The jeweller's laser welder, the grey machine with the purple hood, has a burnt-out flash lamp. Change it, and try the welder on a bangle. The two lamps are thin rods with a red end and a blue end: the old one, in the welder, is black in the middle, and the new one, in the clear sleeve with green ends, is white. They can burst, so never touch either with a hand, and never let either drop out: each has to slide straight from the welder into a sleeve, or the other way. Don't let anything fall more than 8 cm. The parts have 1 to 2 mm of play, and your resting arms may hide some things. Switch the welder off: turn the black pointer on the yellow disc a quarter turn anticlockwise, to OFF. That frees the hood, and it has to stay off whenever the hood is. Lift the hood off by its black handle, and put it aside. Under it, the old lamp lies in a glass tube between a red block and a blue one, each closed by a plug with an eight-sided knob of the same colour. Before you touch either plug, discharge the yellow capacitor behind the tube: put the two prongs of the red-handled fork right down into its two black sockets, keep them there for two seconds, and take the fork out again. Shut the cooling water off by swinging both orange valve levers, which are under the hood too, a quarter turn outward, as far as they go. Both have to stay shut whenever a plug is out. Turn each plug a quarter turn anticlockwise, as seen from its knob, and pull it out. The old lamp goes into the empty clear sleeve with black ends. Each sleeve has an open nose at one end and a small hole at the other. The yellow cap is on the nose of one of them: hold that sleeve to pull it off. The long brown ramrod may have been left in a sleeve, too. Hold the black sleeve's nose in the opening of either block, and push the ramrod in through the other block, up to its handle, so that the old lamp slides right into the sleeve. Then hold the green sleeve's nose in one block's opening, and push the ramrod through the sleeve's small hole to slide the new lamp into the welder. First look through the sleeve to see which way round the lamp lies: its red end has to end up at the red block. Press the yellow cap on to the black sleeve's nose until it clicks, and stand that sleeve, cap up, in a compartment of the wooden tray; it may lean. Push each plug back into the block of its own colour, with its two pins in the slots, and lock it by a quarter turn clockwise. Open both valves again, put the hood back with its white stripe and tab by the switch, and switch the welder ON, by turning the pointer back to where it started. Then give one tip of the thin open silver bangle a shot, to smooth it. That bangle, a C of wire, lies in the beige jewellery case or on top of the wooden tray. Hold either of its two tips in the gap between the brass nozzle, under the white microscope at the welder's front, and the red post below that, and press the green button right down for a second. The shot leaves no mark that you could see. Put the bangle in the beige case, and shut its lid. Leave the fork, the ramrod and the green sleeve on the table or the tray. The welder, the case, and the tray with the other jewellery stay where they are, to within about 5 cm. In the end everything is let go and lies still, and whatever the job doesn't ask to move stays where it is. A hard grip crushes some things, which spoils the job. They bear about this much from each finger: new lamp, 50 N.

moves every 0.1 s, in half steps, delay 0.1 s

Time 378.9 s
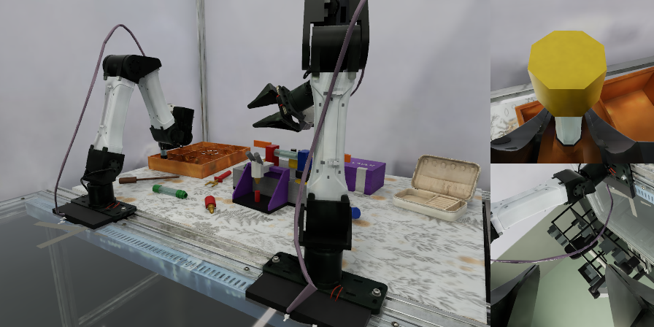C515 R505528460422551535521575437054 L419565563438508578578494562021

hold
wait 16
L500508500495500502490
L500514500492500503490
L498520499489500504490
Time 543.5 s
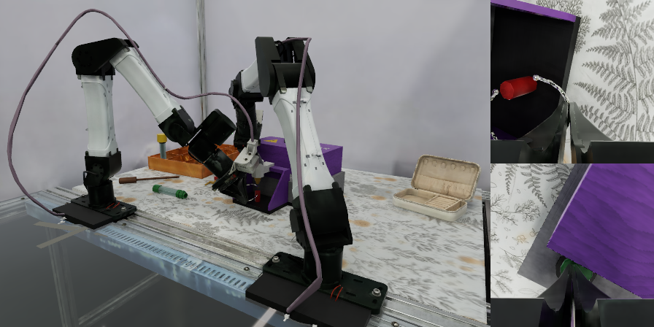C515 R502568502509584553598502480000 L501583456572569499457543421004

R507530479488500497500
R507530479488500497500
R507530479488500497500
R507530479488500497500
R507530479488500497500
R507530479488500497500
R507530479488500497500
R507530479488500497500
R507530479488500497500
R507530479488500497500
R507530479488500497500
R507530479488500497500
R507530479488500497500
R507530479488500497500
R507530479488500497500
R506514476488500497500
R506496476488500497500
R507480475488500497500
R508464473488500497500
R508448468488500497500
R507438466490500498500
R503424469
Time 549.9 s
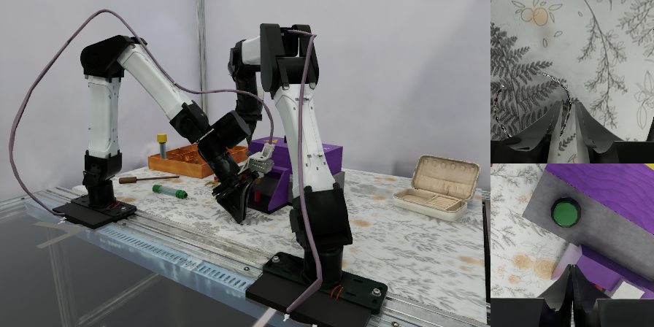C515 R503550493510587548598500480000 L499586433555579475461499408013

L486516498
L485516500
L487512499
L492508499
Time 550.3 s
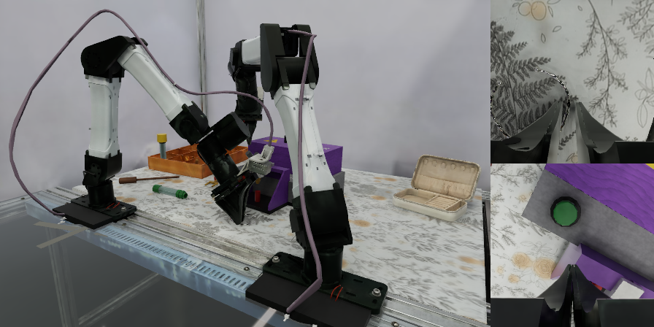C515 R503550493510587548598500480000 L498587434555580475462498408013

L493506497
L493506497
L495506498
L493506497
L493506497
L495506498
L495506498
L495506498
L493506497
L495506498
L495506498
L495504498
L495504498
L495504498
L495504498
L495504498
L495502498
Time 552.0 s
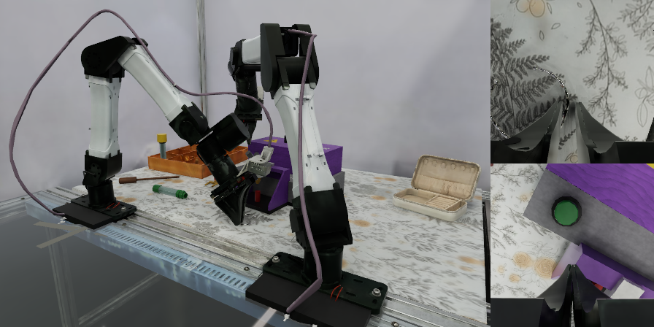C515 R503550493509587548598500480000 L497587433554580475462497408013

hold
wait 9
L497478501
L497456501
L494430504
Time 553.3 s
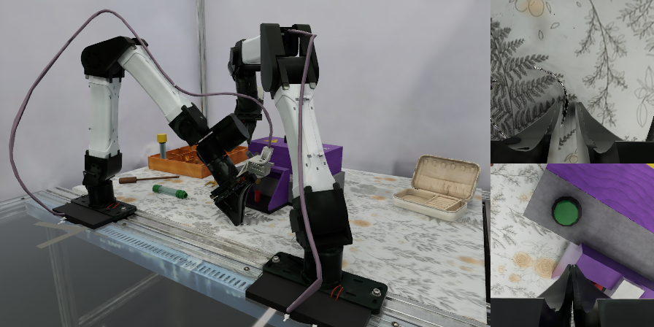C515 R503550493509587548598500480000 L497588433554581475462497408013

L497406503
L492394512500494491500
L479398523499488487500
L456414539500480489500
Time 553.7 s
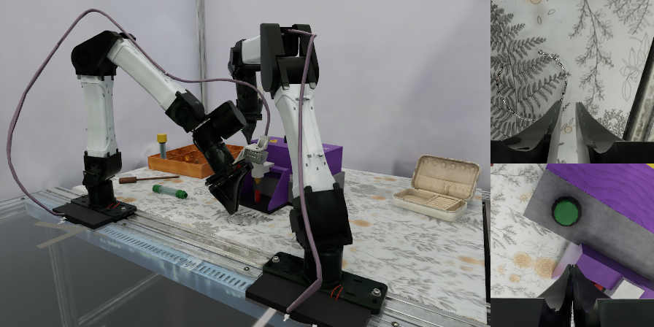C515 R503550493509587548598500480000 L494578434553581475462496407013

L443430553503474493500
L434446563504470495500
L453466551504476500500
L454468554504476500500
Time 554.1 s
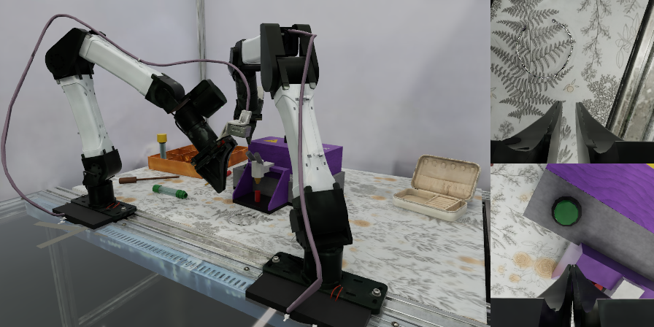C515 R503550493509587548598500480000 L485567438560577479470497405013

L453466560507474499500
L442462570507470499500
L455464556506474496500
L456462559506474496500
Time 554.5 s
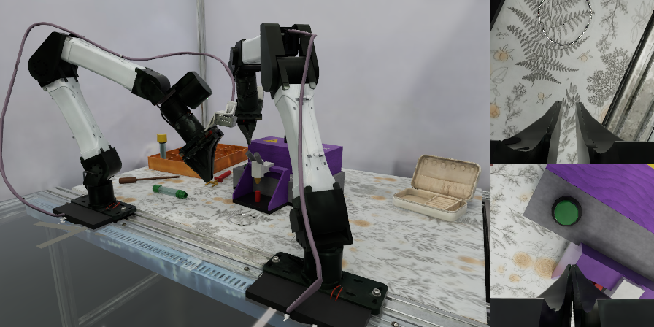C515 R503550493509587548598500480000 L478562445562577486481497402013

L452470562507472499500
L442468575506468501500
L456472559507474499500
L455470561505474498500
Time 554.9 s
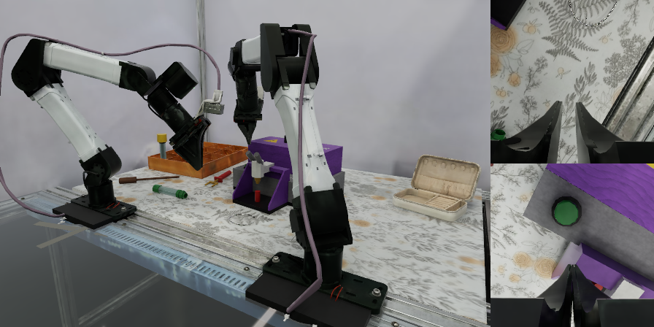C515 R503550493509587548598500480000 L471557453566575493492498400013

L454470563506472501500
L446464576507468499500
L458468558505474498500
L462462560506476496500
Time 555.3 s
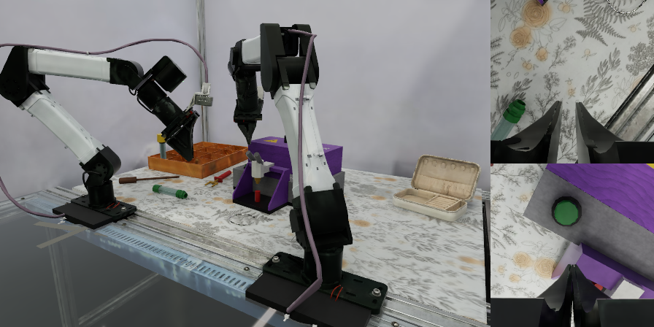C515 R503550493509587548598500480000 L464553461567574503506499400013

L462458564508476497500
L457448580509470495500
L471448559508480493500
R499488473498492499514 L474446556509484491500
